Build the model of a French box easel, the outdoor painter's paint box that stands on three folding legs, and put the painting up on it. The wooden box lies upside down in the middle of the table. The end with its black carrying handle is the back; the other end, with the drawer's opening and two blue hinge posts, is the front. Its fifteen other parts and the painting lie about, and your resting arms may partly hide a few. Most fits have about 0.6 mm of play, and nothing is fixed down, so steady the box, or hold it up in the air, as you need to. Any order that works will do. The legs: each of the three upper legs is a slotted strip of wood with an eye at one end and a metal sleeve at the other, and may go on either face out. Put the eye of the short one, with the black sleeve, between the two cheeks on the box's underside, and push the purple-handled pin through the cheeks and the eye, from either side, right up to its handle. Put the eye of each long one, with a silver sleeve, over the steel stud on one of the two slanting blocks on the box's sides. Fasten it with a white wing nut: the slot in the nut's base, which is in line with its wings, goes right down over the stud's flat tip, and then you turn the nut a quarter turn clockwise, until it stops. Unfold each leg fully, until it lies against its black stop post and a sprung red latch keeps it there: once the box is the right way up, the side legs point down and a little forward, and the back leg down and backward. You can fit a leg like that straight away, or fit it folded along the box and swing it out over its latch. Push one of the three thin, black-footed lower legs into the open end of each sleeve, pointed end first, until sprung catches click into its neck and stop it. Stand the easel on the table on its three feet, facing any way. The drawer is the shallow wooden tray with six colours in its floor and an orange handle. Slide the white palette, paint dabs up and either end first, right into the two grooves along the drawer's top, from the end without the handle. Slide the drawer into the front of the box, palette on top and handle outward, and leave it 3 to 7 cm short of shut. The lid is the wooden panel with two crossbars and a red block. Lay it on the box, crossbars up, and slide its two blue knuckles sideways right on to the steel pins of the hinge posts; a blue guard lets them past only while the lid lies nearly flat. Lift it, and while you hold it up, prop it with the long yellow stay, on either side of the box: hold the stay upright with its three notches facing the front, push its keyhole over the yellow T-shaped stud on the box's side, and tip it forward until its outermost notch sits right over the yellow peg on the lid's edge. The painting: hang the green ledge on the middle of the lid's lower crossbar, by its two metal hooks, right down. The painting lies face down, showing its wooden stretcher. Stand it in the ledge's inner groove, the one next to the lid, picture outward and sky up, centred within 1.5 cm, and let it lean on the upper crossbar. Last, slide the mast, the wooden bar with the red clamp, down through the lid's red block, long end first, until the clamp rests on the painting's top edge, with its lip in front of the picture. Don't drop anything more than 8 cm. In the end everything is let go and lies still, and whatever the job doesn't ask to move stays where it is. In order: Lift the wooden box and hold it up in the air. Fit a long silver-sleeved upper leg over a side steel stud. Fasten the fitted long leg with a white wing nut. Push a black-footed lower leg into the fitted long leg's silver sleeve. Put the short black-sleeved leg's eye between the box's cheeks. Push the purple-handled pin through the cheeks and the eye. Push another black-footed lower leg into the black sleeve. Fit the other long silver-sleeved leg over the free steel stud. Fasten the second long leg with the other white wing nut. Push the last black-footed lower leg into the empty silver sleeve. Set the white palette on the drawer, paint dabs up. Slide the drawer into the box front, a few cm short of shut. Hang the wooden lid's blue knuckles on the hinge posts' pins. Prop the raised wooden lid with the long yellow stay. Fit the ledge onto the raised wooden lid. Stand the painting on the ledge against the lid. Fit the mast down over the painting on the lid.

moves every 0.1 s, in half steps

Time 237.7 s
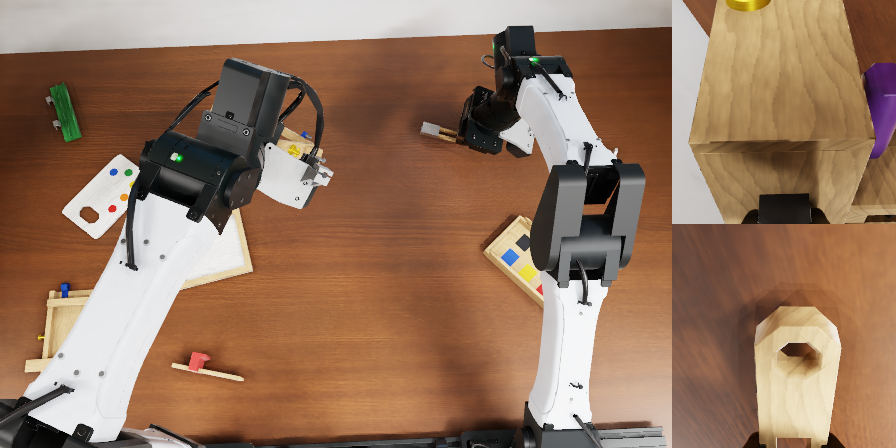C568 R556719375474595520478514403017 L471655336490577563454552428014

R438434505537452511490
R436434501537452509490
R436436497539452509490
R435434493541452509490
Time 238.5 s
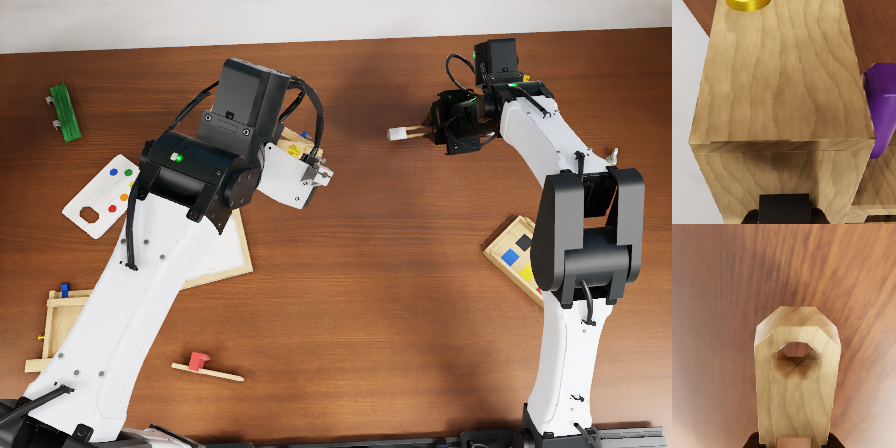C568 R539714376455583534516545412017 L471655336490577563454552428014

R438432479545454507490
R440430474544454505490
R440430470542454505490
R439430469544454505490
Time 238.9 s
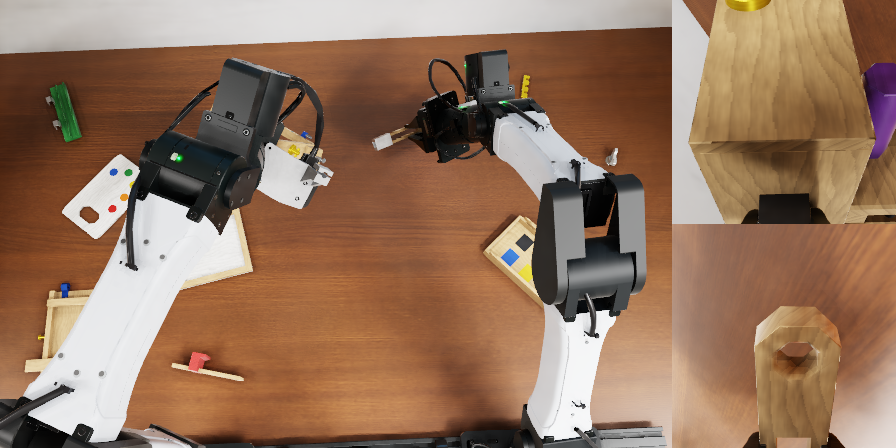C568 R532711374446575539532561427017 L471655336490577563454552428014

R441432468546456504490
R443432462546456504490
R445432460546456504490
R447432456546456504490
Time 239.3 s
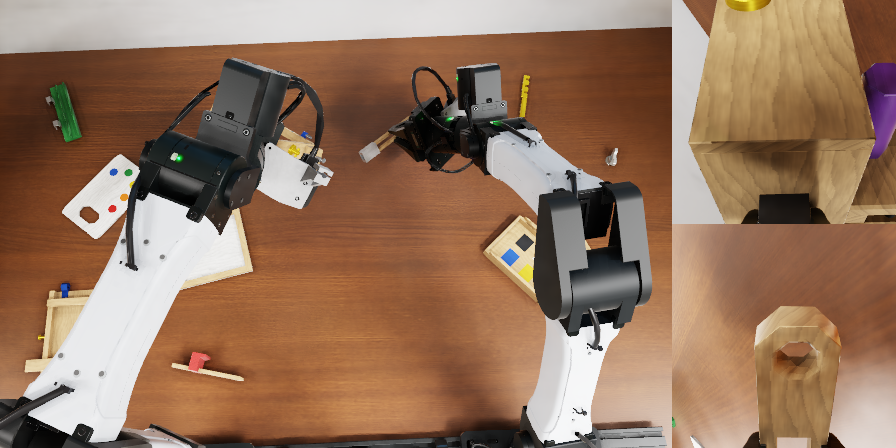C568 R524708370437566541543574448017 L471655336490577563454552428014

R446432454548456504490
R448434450548458502490
R450434446548458502490
R452434444548458504490
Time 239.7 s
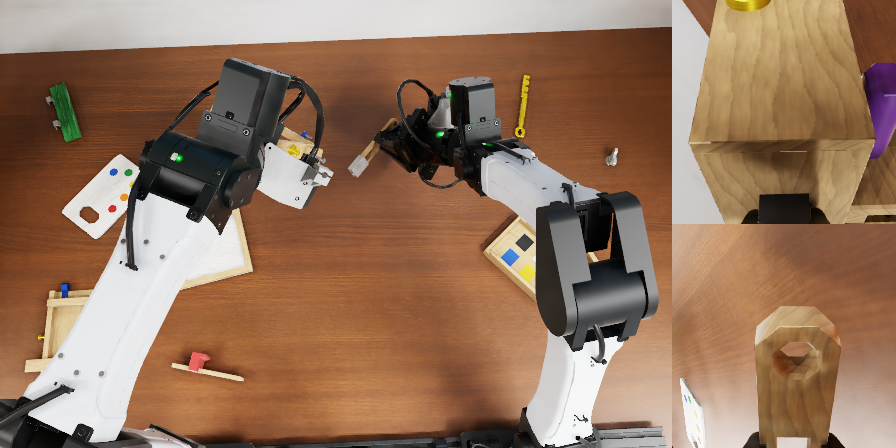C568 R517704365429556542549583473017 L471655336490577563454552428014

R452434444550458504490
R453436439550460504490
R455438435550460504490
R457438431550460504490
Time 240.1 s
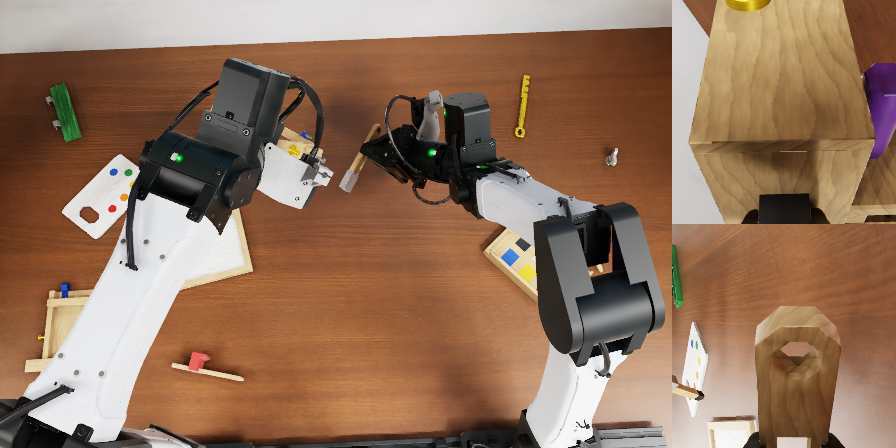C568 R511700358421546540551586500017 L471655336490577563454552428014

R461438431550462504490
R460440427552462504490
R462442427552462504490
R464446426550464504490
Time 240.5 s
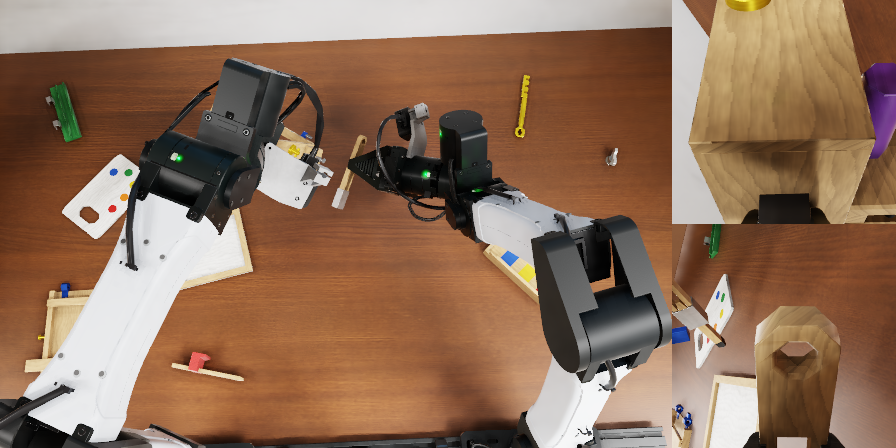C568 R506696350414537535547584528017 L471655336490577563454552428014

R469448432546468504490
R473452438540472503490
R476454448534478503490
R479456455530480504490
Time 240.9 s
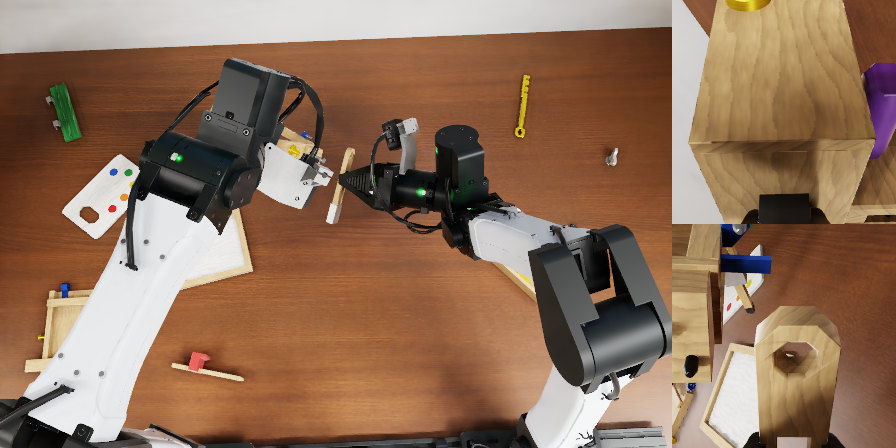C568 R502694343410531531543578546017 L471655336490577563454552428014

R481458461526484504490
R483460465524486504490
R483460465522486504490
R485462465522486504490
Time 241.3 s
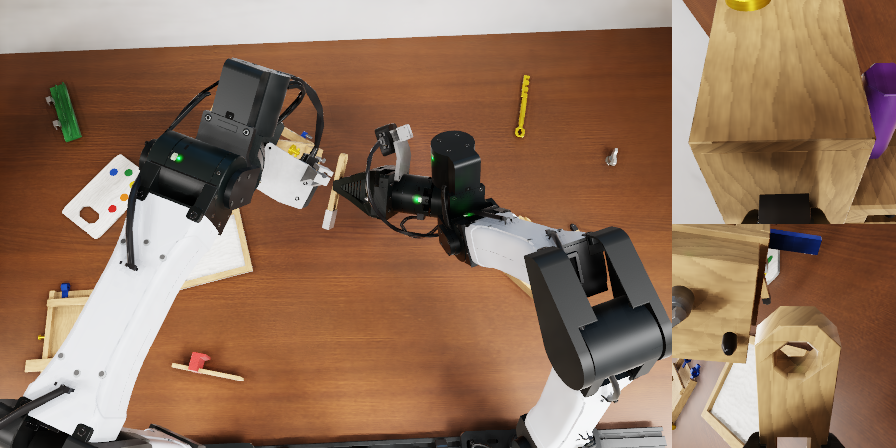C568 R500693340409529529540575553017 L471655336490577563454552428014

R485462465522486504490
R488462469518490505490
R492462475514492505490
R494462478512492505490
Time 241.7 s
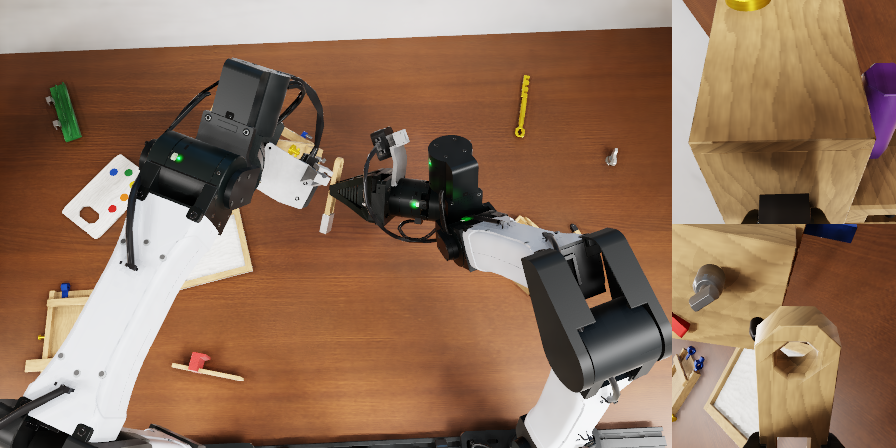C568 R498693339408527527538573557017 L471655336490577563454552428014

R496464480512494505490
R497464482512494503490
R496466480510494503490
R495470484508494503490
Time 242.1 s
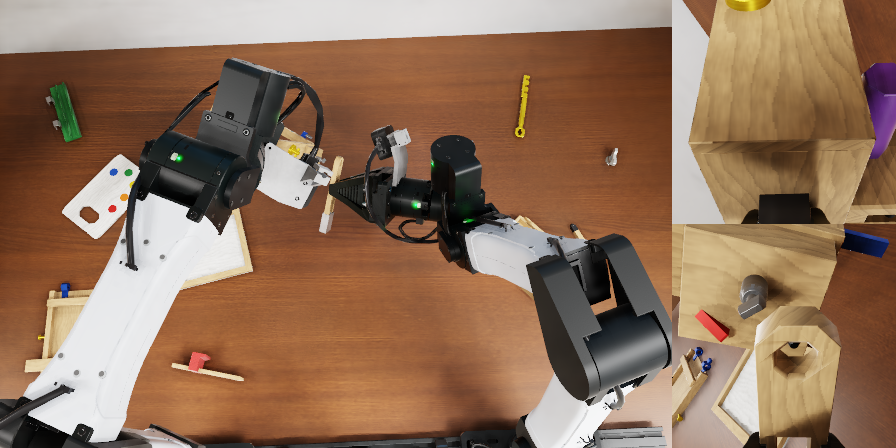C568 R498689337407525527537571560017 L471655336490577563454552428014

R497486488504496502490
R500498494
hold
hold
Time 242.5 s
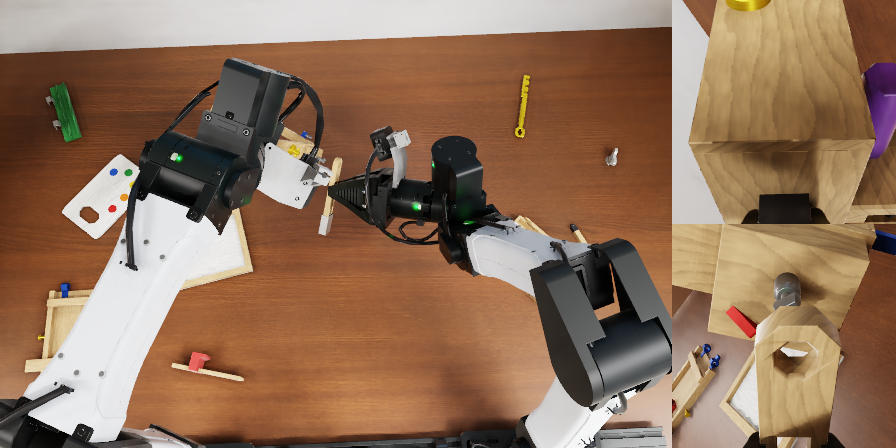C568 R498688336407524526535570562017 L471655336490577563454552428014

hold
R494500500
R488500503
R484502505500502500490
R485502509500506502490
R491502515498508500490
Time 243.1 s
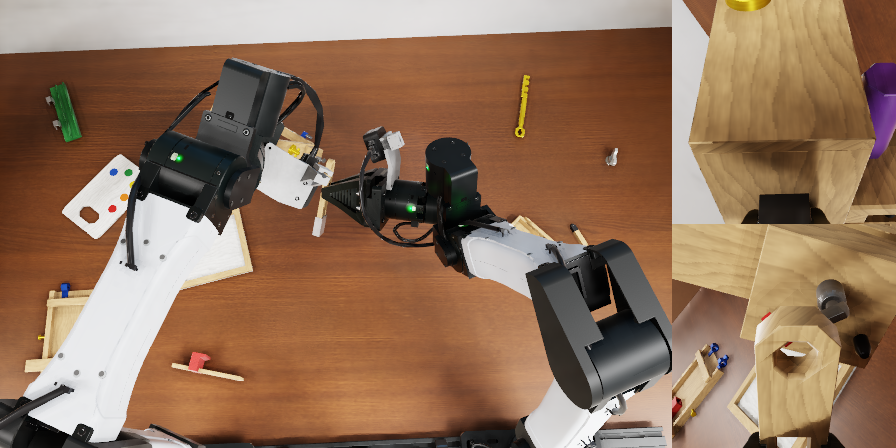C568 R495686335406522524533569564017 L471655336490577563454552428014

R497512514494508498490
R501514516494508498490
R503514514494508498490
R503514514494508498490
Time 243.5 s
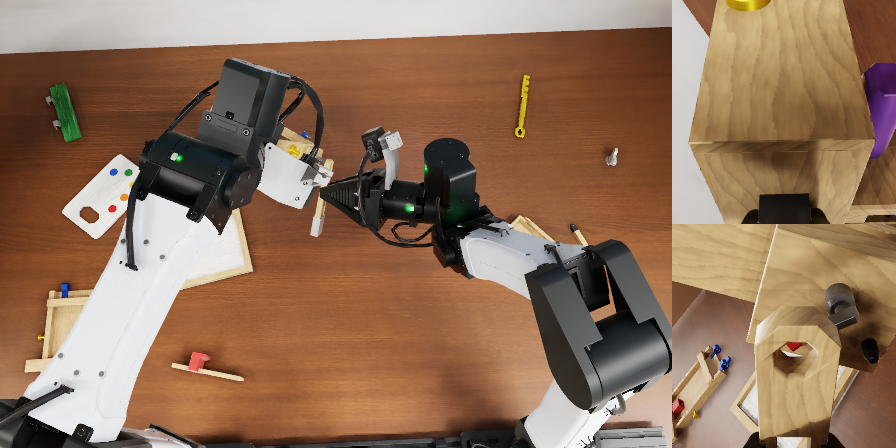C568 R495686335406522525533569564017 L471655336490577563454552428014

R503514514494508498490
R501512512496506498490
R501512510
R501510508
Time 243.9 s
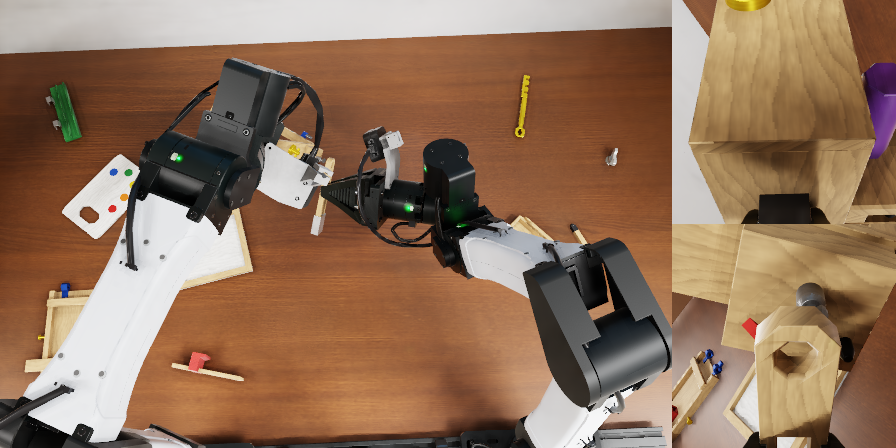C568 R495688336407524527535571561017 L471655336490577563454552428014

R498504506
R498498504
R498494502
R498494502
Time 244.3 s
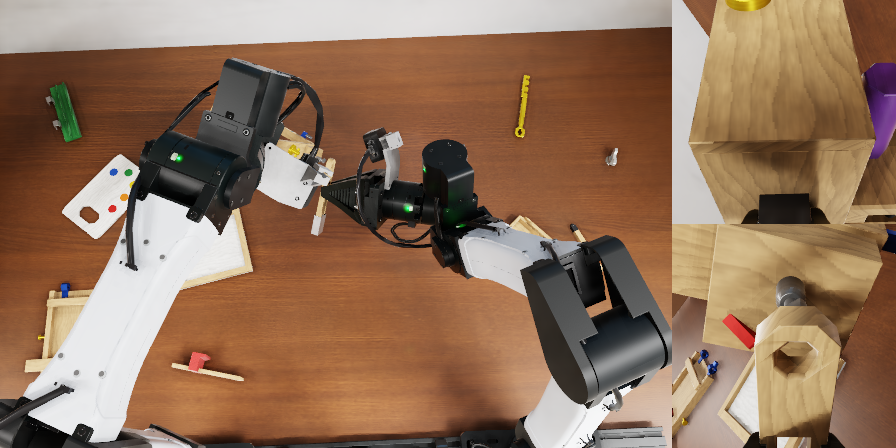C568 R495689336407524527536571561017 L471655336490577563454552428014

R498494502
R498494502
R498494502
R500496502
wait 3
R498500500
hold
R496500500
R496502500
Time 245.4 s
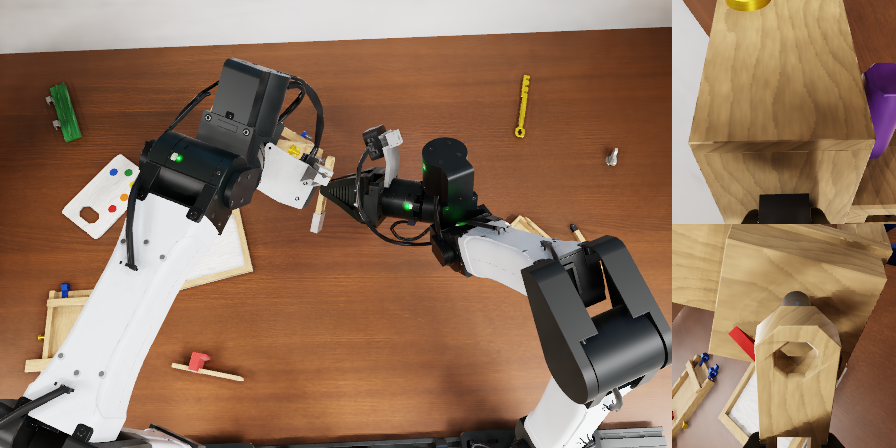C568 R495688337407524528536570561017 L471655336490577563454552428014

R496502500
R494502500
R494502500
R494502500498500500490
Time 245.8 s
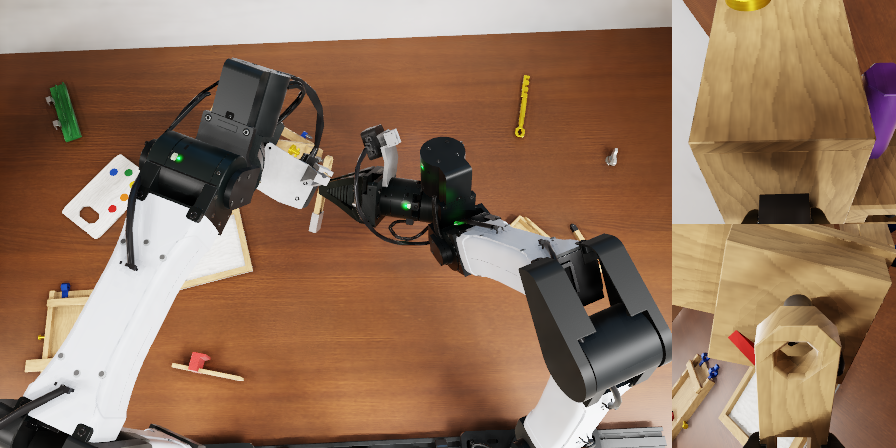C568 R494688337407524527536570561017 L471655336490577563454552428014

R496502502
R496502502
R494502502
R492502503
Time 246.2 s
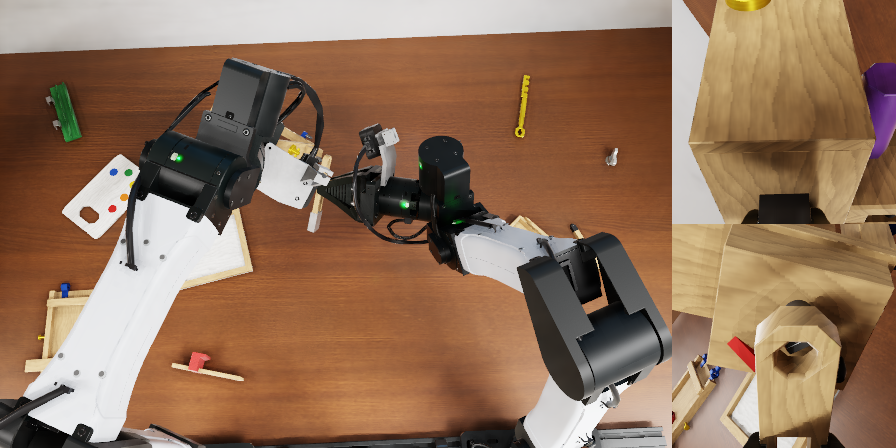C568 R494688337407524527535571561017 L471655336490577563454552428014

R492504503
R492502503
R494502502
R496502502
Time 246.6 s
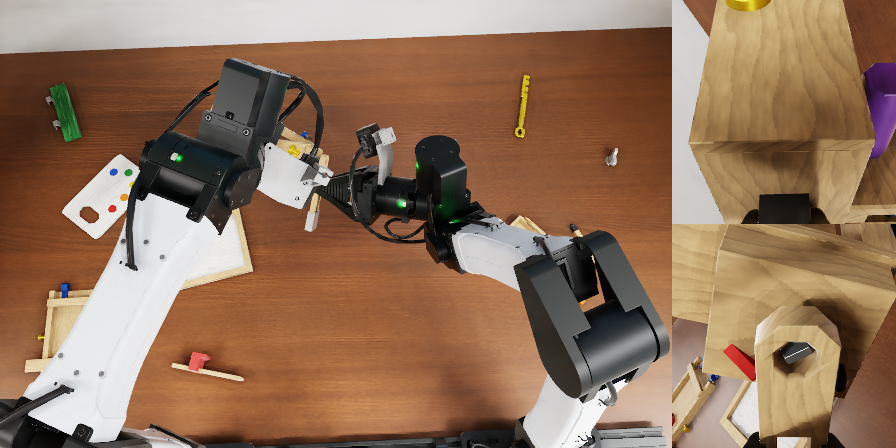C568 R493688338407524527535571561017 L471655336490577563454552428014

hold
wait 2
R494502502
R490502505
R488502505
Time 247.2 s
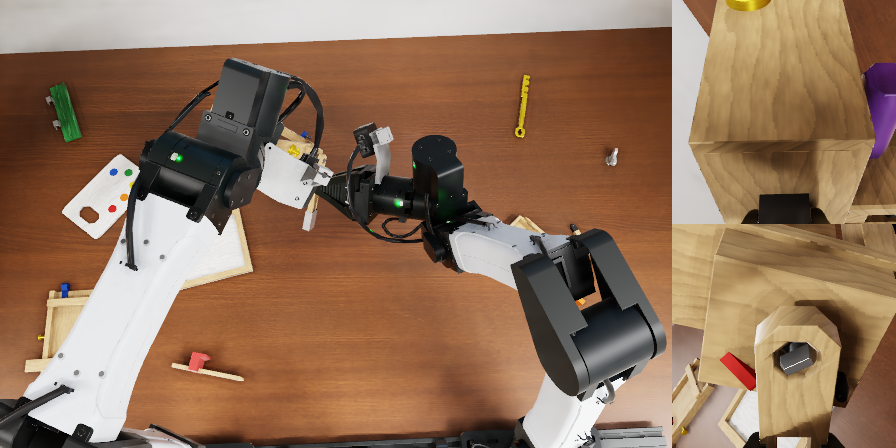C568 R492689338407524527536571561017 L471655336490577563454552428014

R490502505
R494500504
hold
hold
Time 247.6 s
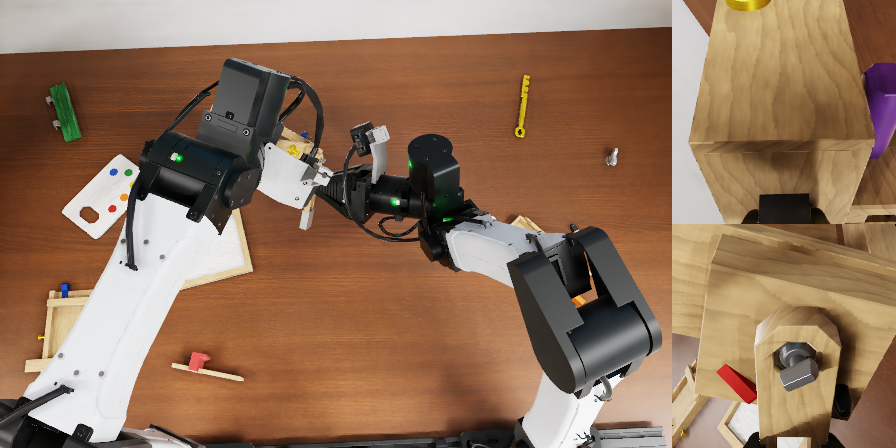C568 R491689339407524527536571561017 L471655336489577563454552428014

hold
R498500500500500500520
R498500500500500500520
R500500500500500500516
hold
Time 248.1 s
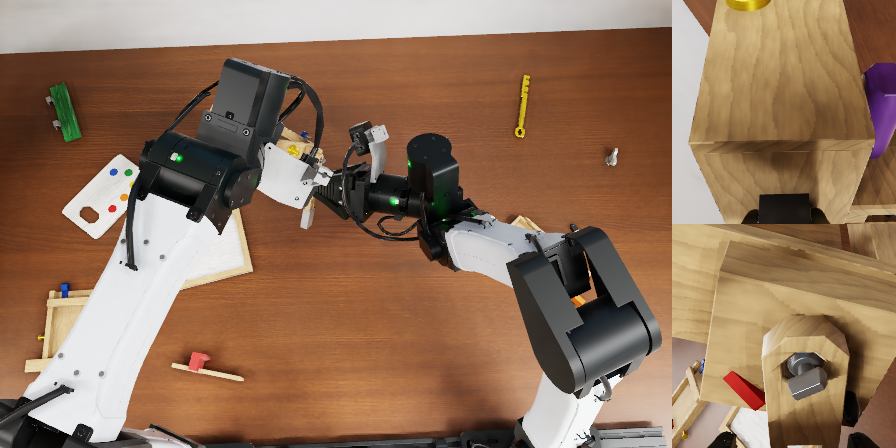C568 R490688339407523527535571561035 L471655336489577563454552428014

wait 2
R518502495
R529500490
R537498485
R541498481
R537488479
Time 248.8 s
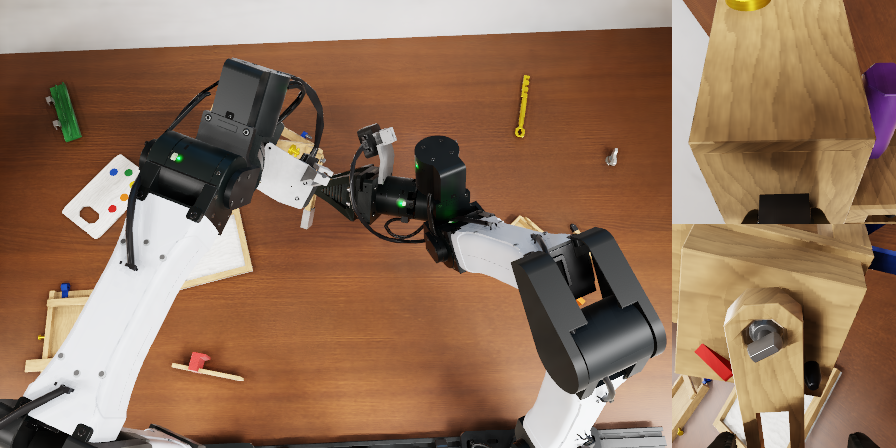C568 R494690339407524528537572559035 L471655336490577563454552428014

R532486477
R530486476
R528490476
R528490476
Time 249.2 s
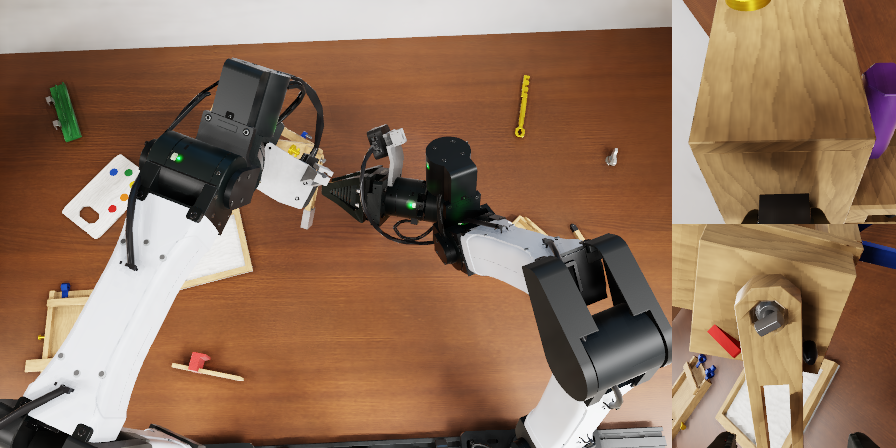C568 R497689338407524528537571560035 L471655336490577563454552428014

R526490478
R520490478
R515490481
R513492481
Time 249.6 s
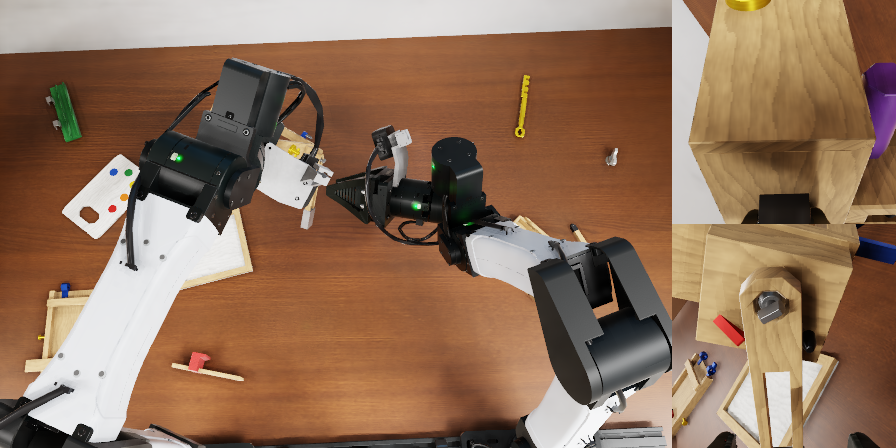C568 R498688337407524528536571560035 L471655336490577563454552428014

R513494483
R513494483
R509492487
R505496492
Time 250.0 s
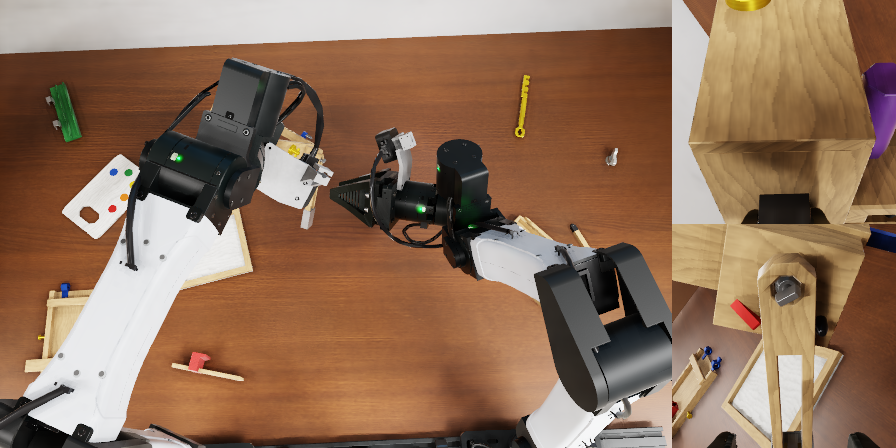C568 R500687335407524527536571561035 L471655336490577563454552428014

R502500496
hold
hold
hold
R518500525498510494491
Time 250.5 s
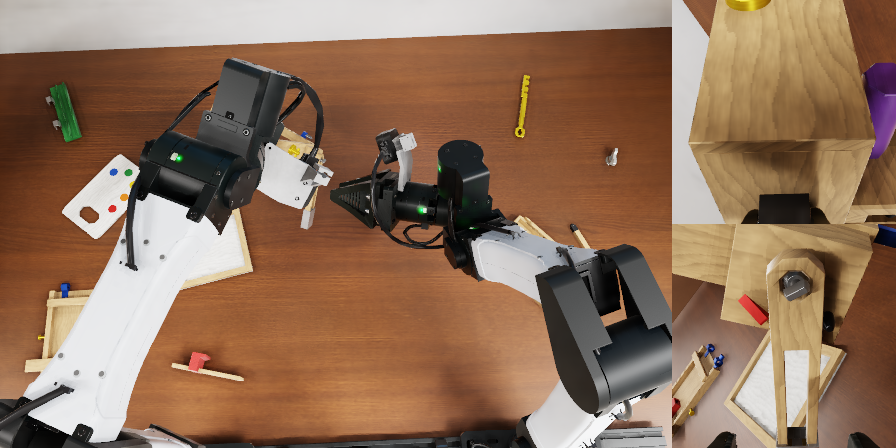C568 R500688335407524526536571560034 L471655336490577563454552428014

R536496549497516490491
R548484573503522488495
R549470593513524487500
R549474597513526485500
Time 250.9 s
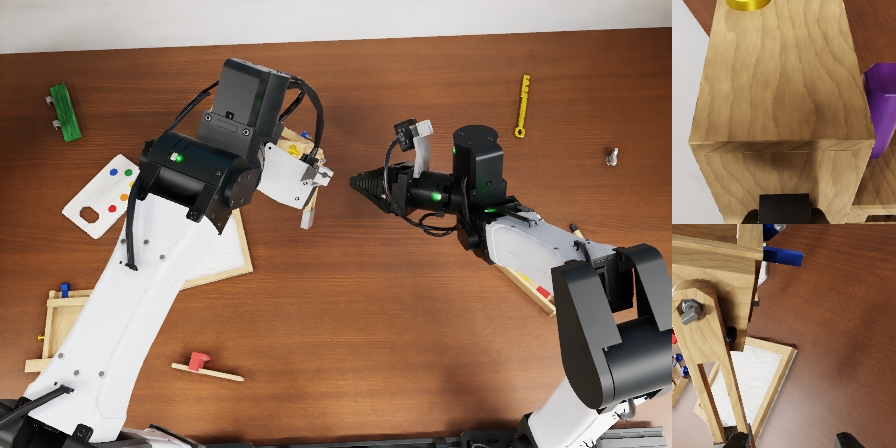C568 R508689342411532533546572552027 L471655336490577563454552428014

R549482595511526483500
R555492592509526481500
R559502592507526481500
R563512589504526480500
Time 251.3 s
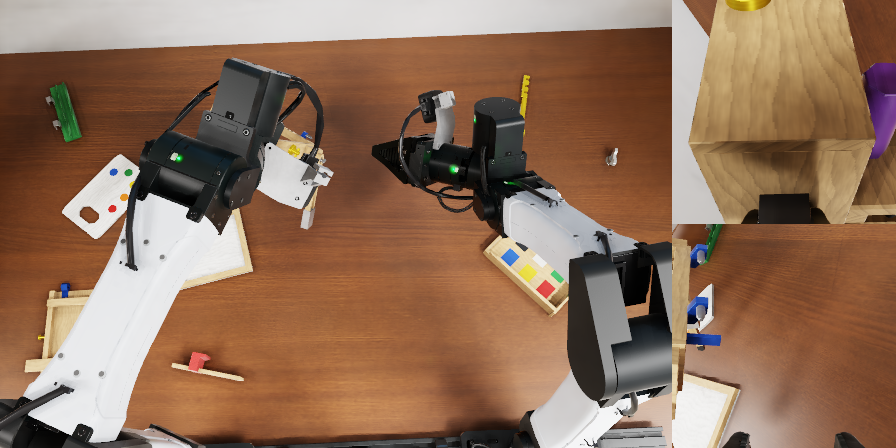C568 R517687354419538544557567547027 L471655336490577563454552428014

R565518585500526480500
R568516583500526478500
R570514581500526478500
R576514578500524476500
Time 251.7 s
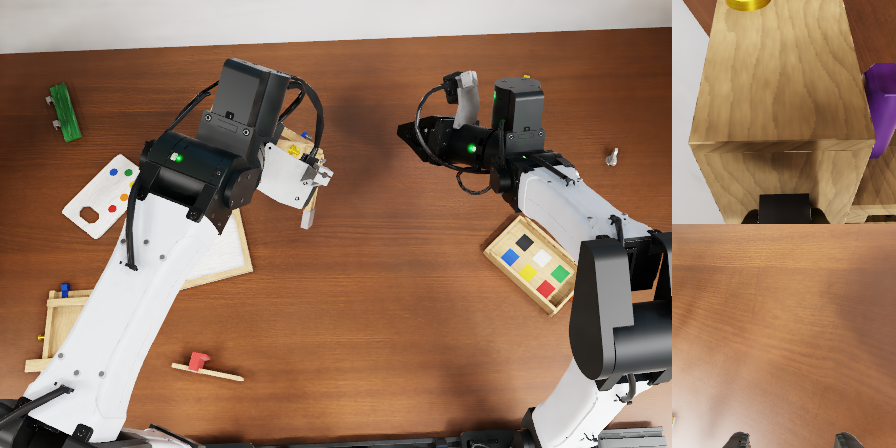C568 R528689363428547551568563537027 L471655336490577563454552428014

R580516574500524476500
R580518572500524476500
R583518566498522476500
R585520562496522474500
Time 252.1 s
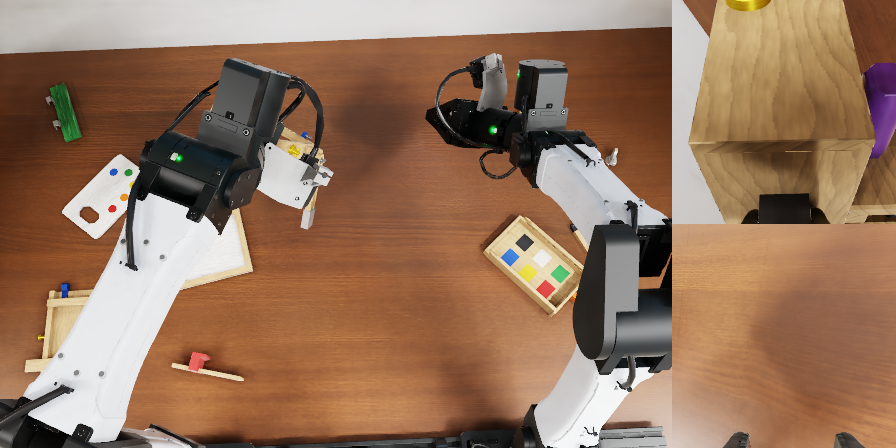C568 R541691371440556556578557527027 L471655336490577563454552428014

R589518559496522474500
R590518555496522474500
R592520551496520474500
R594522547494520474500
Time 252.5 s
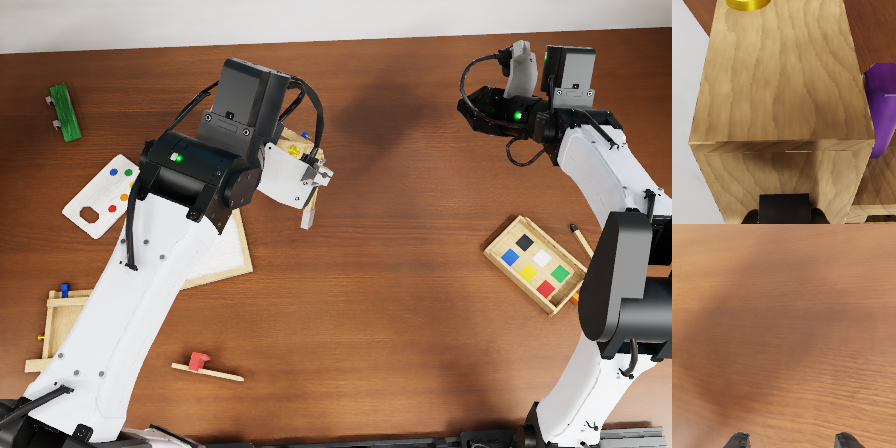C568 R555693376452565559586549516027 L471655336490577563454552428014

R595522541494518474500
R597520537492518473500
R597520533492518473500
R598520529492518473500
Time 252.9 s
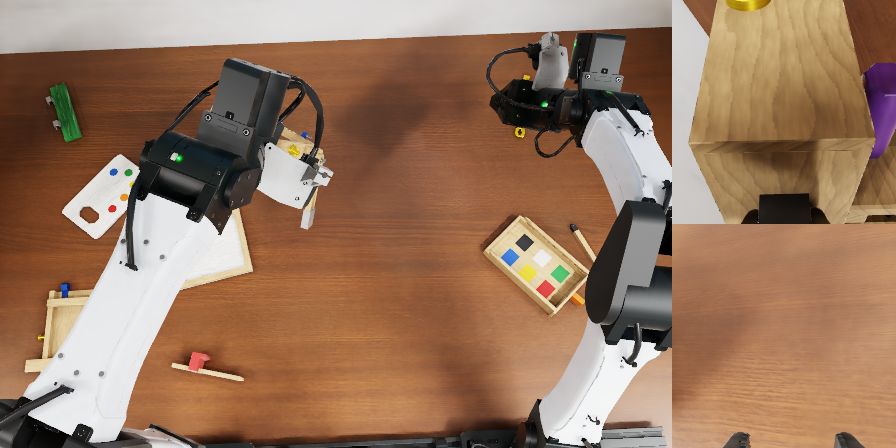C568 R569695379464573558591540506027 L471655336490577563454552428014

R600522522490516473500
R602522520488516475500
R601522514486516475500
R601520510486514473500
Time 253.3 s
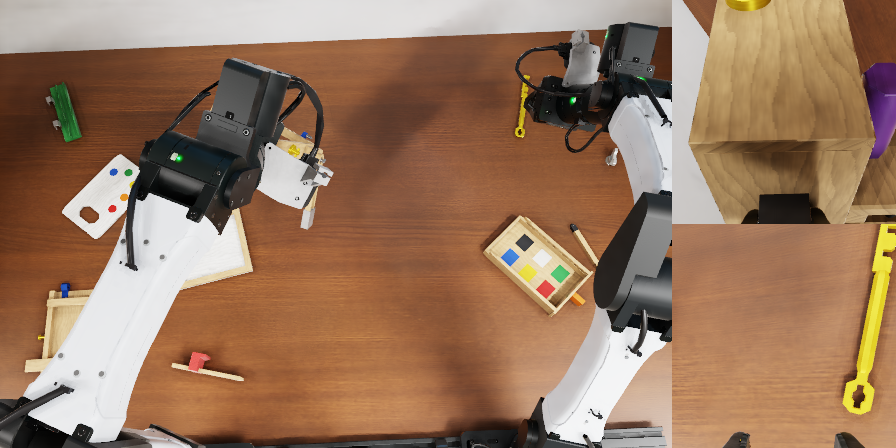C568 R584696378476581553595531495027 L471655336490577563454552428014

R599520507486514473500
R600520502486512473500
R602522496484512475500
R602522492482512475500
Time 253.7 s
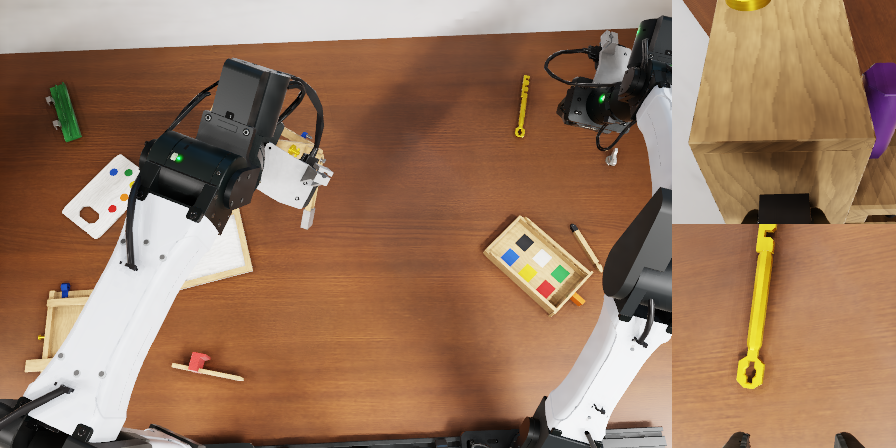C568 R598698375487588546597521487027 L471655336490577563454552428014

R599522486482512475500
R597522485482510475500
R591520483482510475500
R571520491487506481500
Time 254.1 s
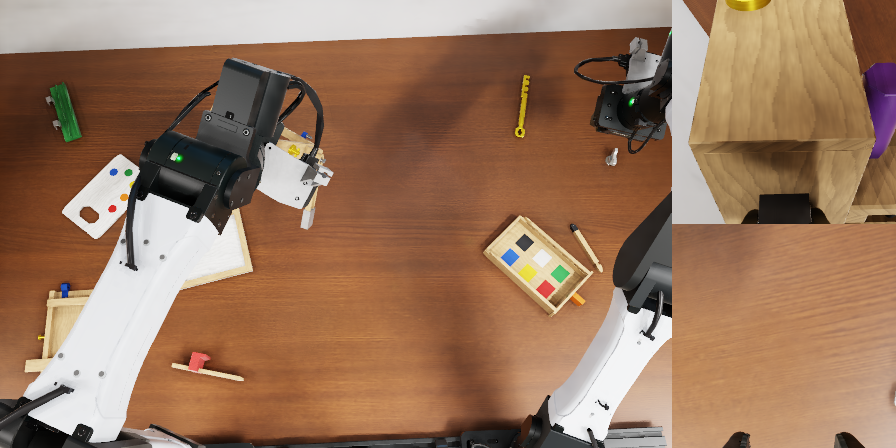C568 R611699371497592538597512481027 L471655336490577563454552428014

R560522491487506483500
R552522492487504485500
R550522492489504485500
R548520494489504487500
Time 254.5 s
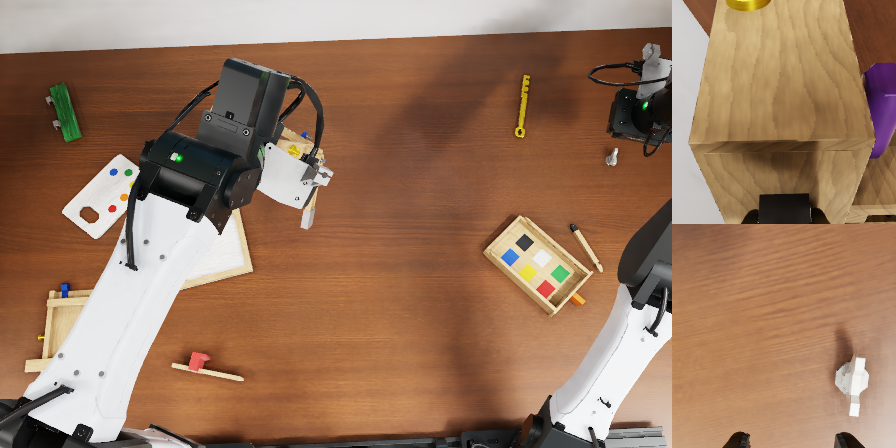C568 R617700368501594533598506479027 L471655336490577563454552428014

R542518495491504489500
R536520499493504490500
R532520498493504490500
R530520498491504491500
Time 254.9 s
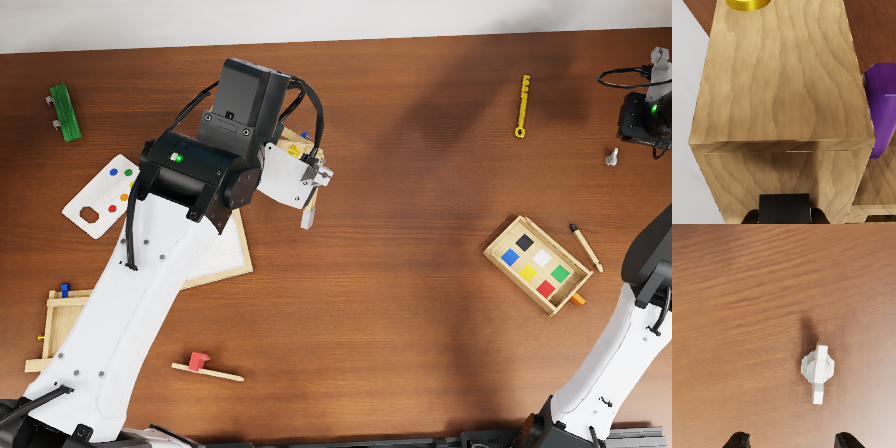C568 R621700366504595530597503478027 L471655336490577563454552428014

R530520500491504491500
R530520502493504490500
R526518502493504492500
R520516504496502494500
